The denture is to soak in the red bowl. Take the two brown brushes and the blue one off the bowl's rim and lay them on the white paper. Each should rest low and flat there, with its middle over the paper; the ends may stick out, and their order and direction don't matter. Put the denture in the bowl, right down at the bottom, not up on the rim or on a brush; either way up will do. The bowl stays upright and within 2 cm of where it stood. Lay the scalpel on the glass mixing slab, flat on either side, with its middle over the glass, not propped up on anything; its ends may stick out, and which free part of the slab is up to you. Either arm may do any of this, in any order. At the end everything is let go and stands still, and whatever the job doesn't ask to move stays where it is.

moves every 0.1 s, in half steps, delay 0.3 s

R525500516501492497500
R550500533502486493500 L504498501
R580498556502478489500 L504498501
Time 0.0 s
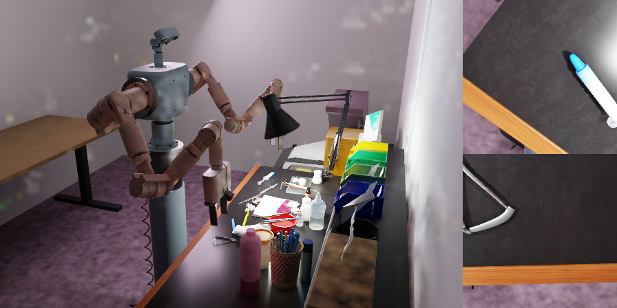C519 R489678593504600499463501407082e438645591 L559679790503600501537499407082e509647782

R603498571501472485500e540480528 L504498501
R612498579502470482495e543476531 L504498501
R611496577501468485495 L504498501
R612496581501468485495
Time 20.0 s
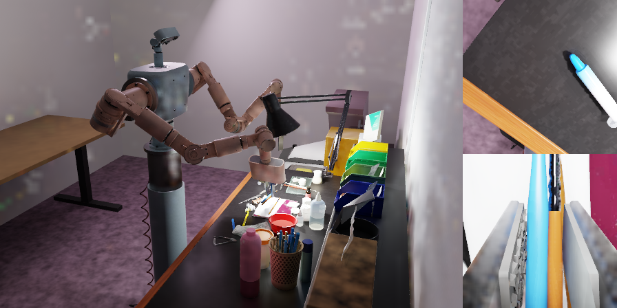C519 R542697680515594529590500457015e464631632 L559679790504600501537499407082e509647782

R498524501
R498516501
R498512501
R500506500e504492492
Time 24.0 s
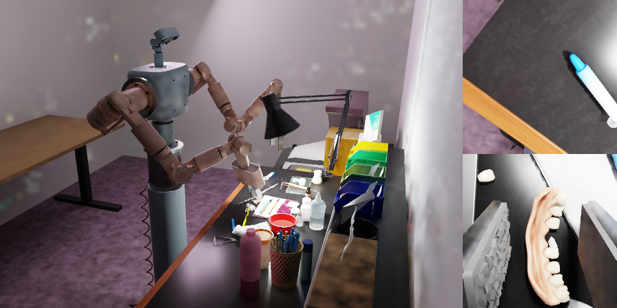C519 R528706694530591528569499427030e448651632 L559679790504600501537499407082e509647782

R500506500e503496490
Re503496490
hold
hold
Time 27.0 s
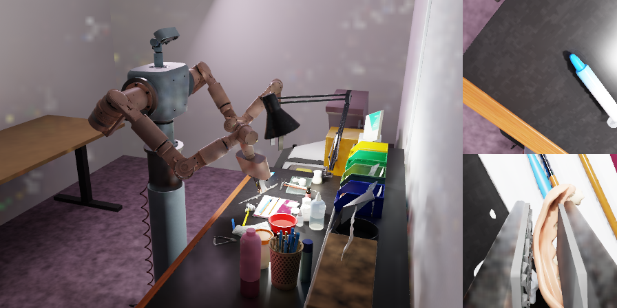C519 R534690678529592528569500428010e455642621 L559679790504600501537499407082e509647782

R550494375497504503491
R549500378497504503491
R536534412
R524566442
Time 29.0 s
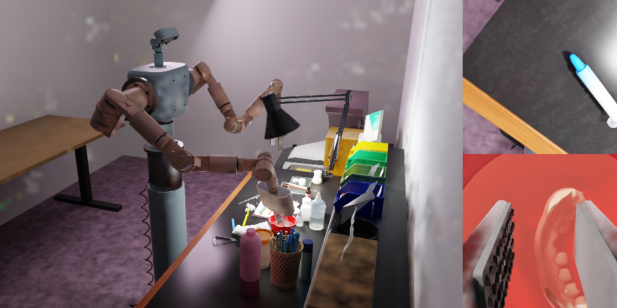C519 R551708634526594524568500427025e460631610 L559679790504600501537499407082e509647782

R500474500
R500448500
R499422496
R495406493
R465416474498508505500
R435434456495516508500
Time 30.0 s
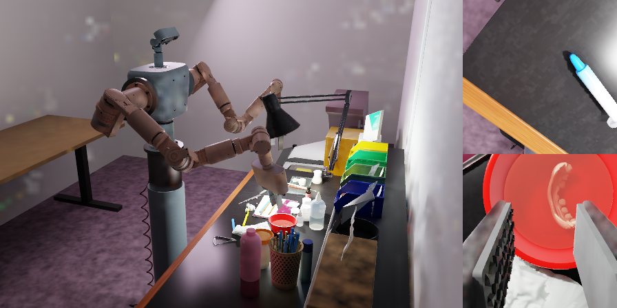C519 R542684630524595520562501422026e458628601 L559679790504600501537499407082e509647782

R480496486
R494500496
hold
hold
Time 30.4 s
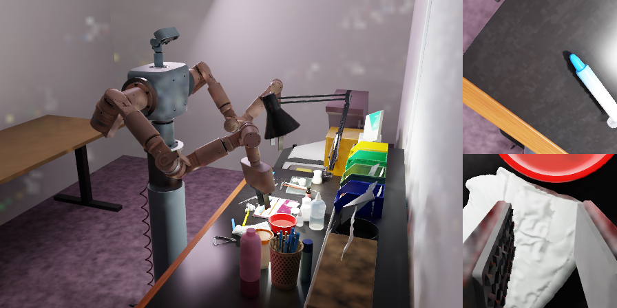C519 R531681623522597514555499417026e452630594 L559679790504600501537499407082e509647782

L485506476502496499495
L470512451501494497495
L450520420503492497489
L438526399505488496490
L431528387503490497487
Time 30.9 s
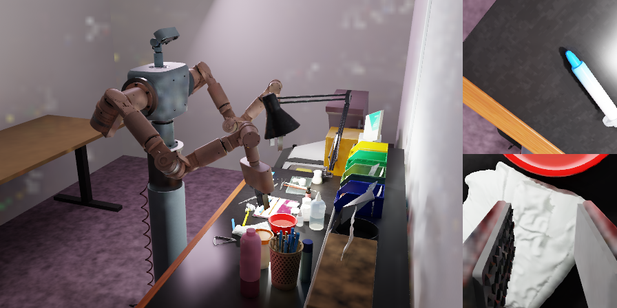C519 R531681622521597513555499417026e452630594 L557679787504600501539500408079e507648780

L427530388505492496489
L428530390505492496487
L429530392504492494489
L436528387506492494487
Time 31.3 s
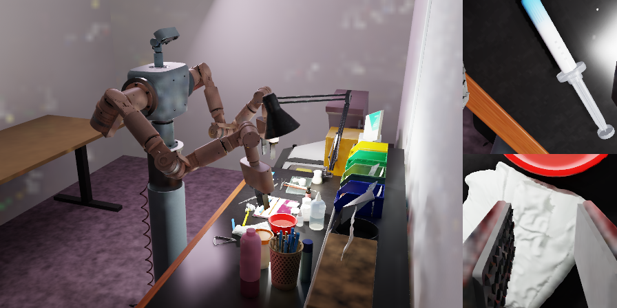C519 R531681622521597513555499417026e452630594 L545684766508600505550501413063e495654774

L441526383505492496490
L452522386505492496488
L463516388504492494490
L481510401504494494491
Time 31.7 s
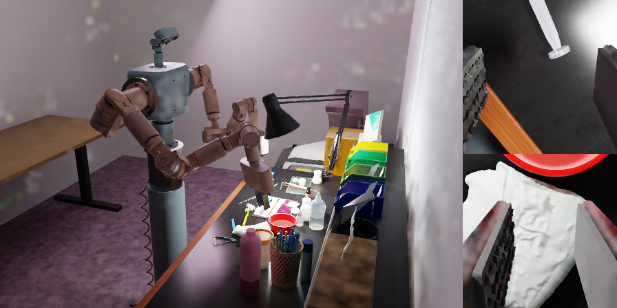C519 R531681622521597513555499417026e452630594 L531690742511599510559501419045e492656773

L498506411502496495494
L505500438
L507496461501500497500
L506498476
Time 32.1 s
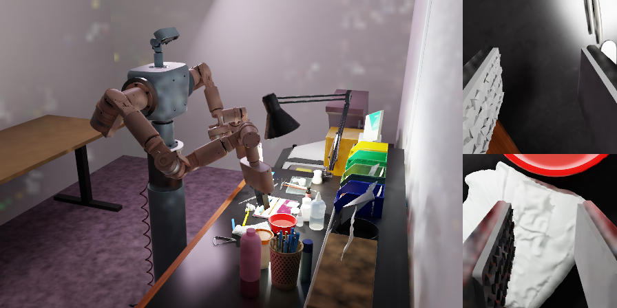C519 R531681622521597513555499417026e452630594 L524694719513598513565501424032e500647768

L505498485
L502498493
hold
hold
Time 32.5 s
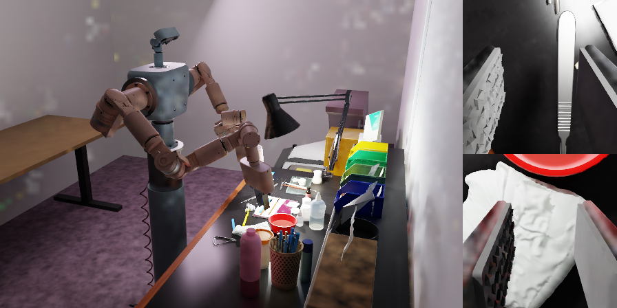C519 R531681622521597513555499417026e452630594 L525694711514598514566501425031e507638764

hold
L498520488
L496540478
L495554474
L494560470
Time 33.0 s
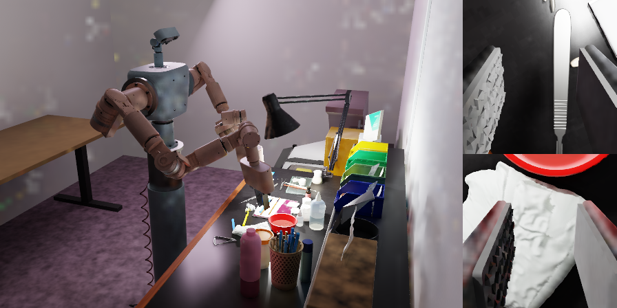C519 R531681622521597513555499417026e452630594 L525695710515598514566501425031e507636764

L495548481
L499536492
L501528496
L499522498
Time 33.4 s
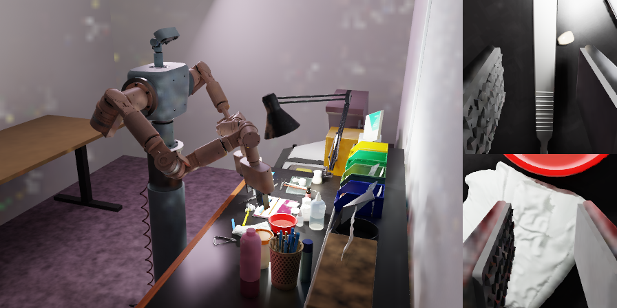C519 R531681622521597513555499417026e452630594 L523705704514598513566500425031e508634763

L497514499
L497510499
L499506498
hold
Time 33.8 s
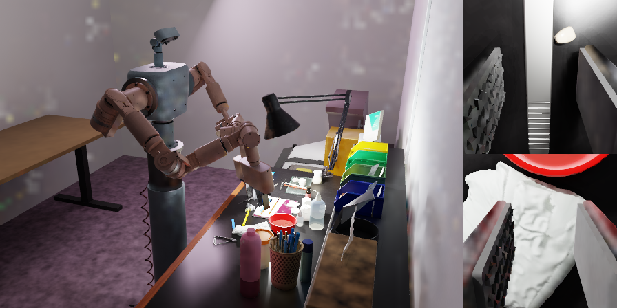C519 R531681622521597513555499417026e452630594 L523711704514598512566500425031e507636763

hold
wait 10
L500500500500500500488
L500500500500500500488
L500500500500500500476
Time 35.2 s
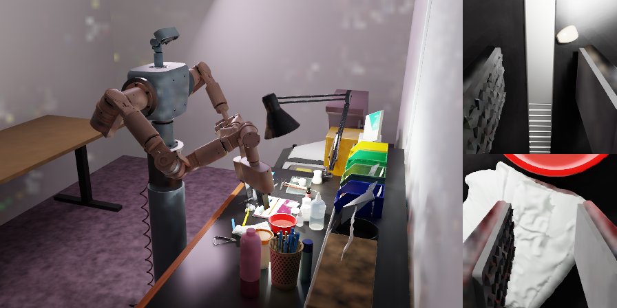C519 R531681622521597513555499417026e452630594 L523711704515598512566499425031e507636763

L500500500500500500479
L498500501500500500490
L500500500500500500490
L500500500500500500490
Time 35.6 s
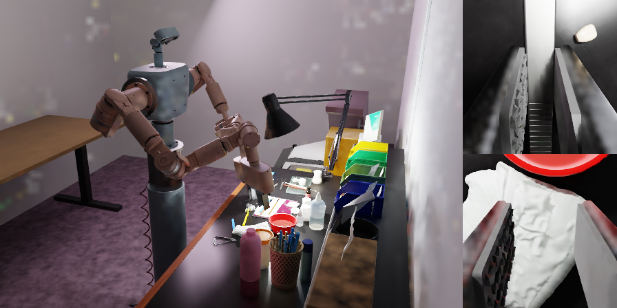C519 R531681622521597513555499417026e452630594 L524711703515598512566499425011e507636763

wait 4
L501476502
L504452505500504500490
L536454528489522493490
L565464551478536487490e538562610
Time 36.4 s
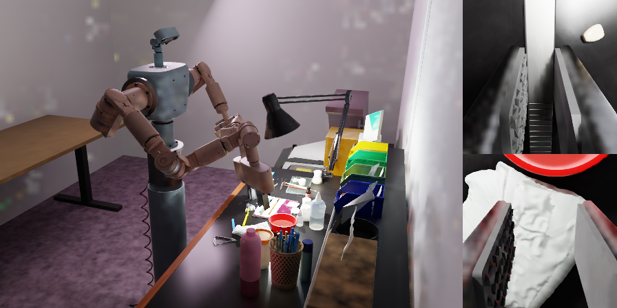C519 R531681622521597513555499417026e452630594 L523711704515598512566499425011e507637764

L589484574476544481490e534576647
L596496578474550480490
L608500569477552483490
L619498559481552483490e518520644
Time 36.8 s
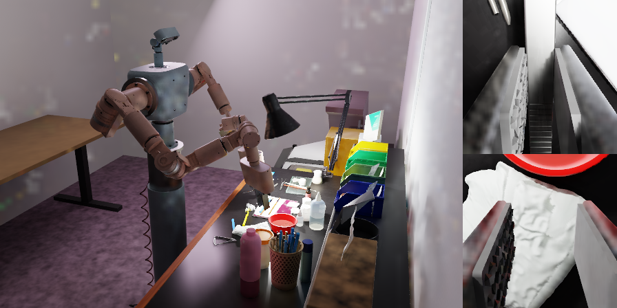C519 R531681622521597513555499417026e452630594 L532702710522598498548487413011e513642778

L623496534485550488490e511504596
L621498511488548496490
L618496497489546500490
L617496494489540500490e539446501
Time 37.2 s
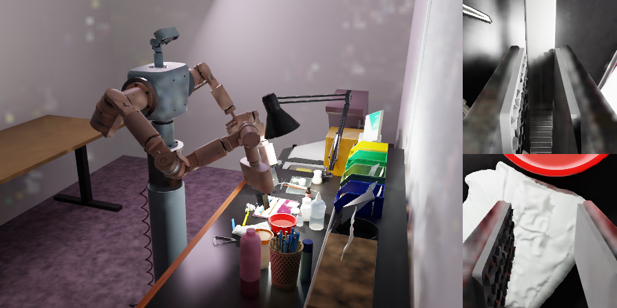C519 R531681622521597513555499417026e452630594 L554701721526592471505468405011e521648808

L583514493491526499490e518472485
L549530493494512500490
L519530495498506501490
L506522498
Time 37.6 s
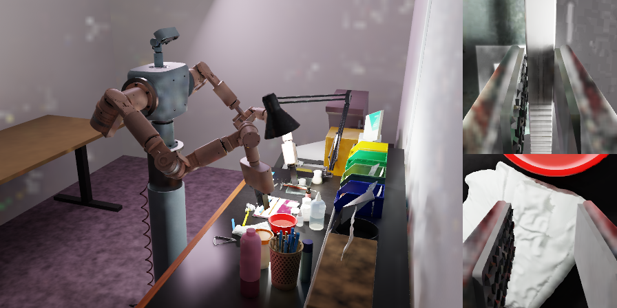C519 R531681622521597513555499417026e452630594 L577702721515589457472462412010e527640815

L501514497
L502510499
L500506500
hold
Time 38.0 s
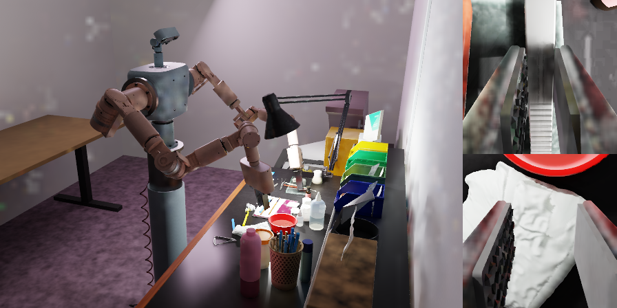C519 R531681622521597513555499417026e452630594 L582708720513588454468460414010e528639813

hold
hold
L502498499499500498514
L502500499500500500511
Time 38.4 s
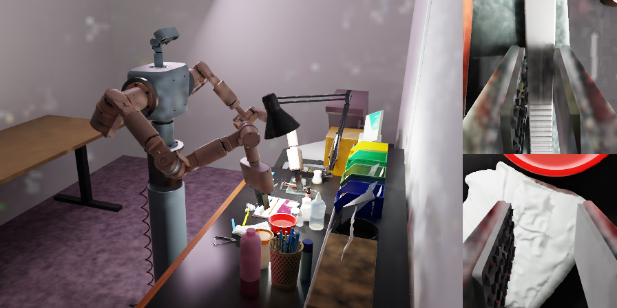C519 R531681622521597513555499417026e452630594 L581709720513588454468460414010e527639813

hold
hold
hold
hold
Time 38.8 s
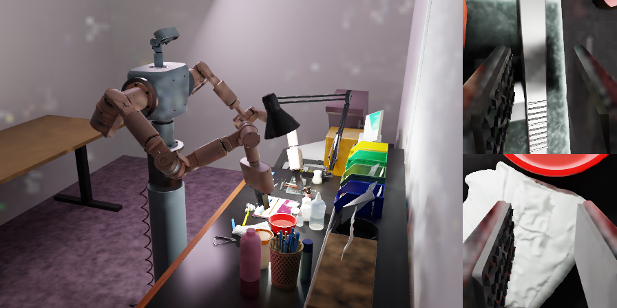C519 R531681622521597513555499417026e452630594 L582708720513588454468459414022e527639813

L498474511
L494450524499502498500
L499438545
L503432561
L506446551
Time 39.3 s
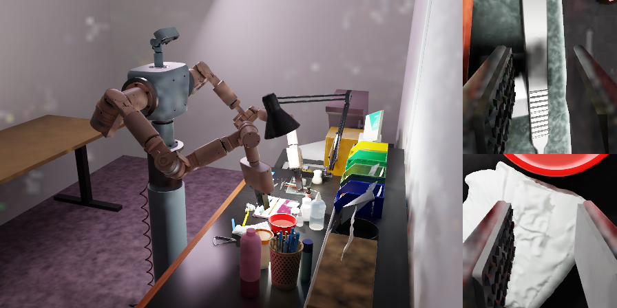C519 R531681622521597513555499417026e452630594 L581706721513588454468460414022e528639815

L505464537e503492525
L503482520e499500509
L502496506
L500500500
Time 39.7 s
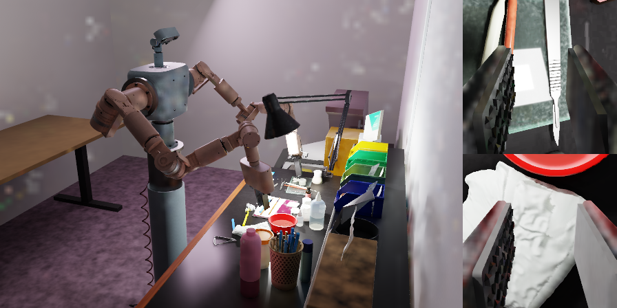C519 R531681622521597513555499417026e452630594 L581693731513588454467460414022e530636824

hold
hold
hold
hold
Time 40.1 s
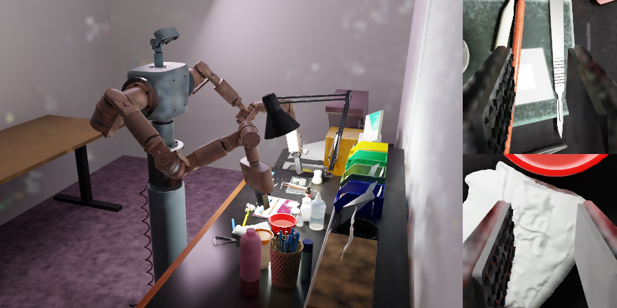C519 R531681622521597513555499417026e452630594 L582692733514588454467460414022e530636825

hold
hold
hold
hold
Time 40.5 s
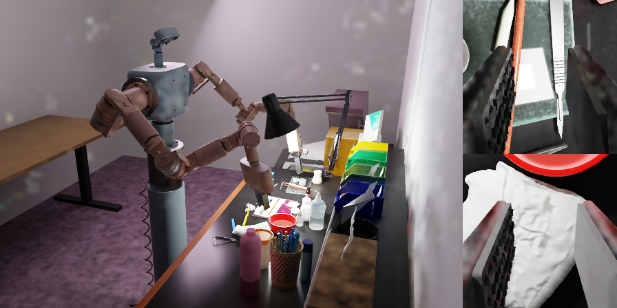C519 R531681622521597513555499417026e452630594 L582692733514588454467460414022e530636825

hold
hold
hold
hold
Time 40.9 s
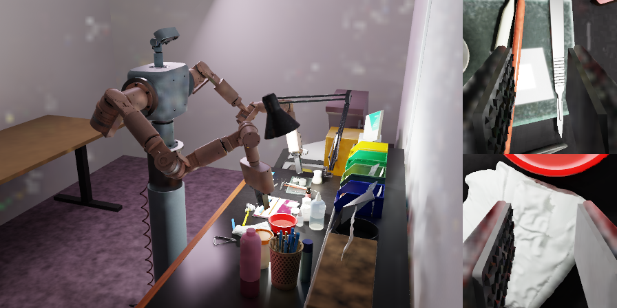C519 R531681622521597513555499417026e452630594 L582692733514588454467460414022e530636825

done
